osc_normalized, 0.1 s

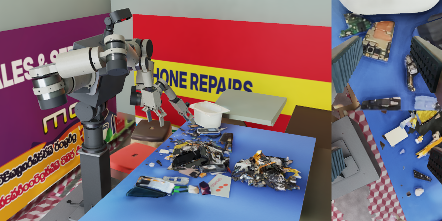R 309 -51 154, 9 19 -98, 90 -43 0, 75. L 375 306 43, 36 47 -80, 79 -61 0, 48. Camera 932 -1612 833, -32 88 -34, 94 35 0

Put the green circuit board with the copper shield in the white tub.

[0.000, 0.000, 0.000, 0.000, 0.000, 0.000, -1.00, 0.000, 0.002, 0.003, 0.002, -0.010, 0.009, -0.26]
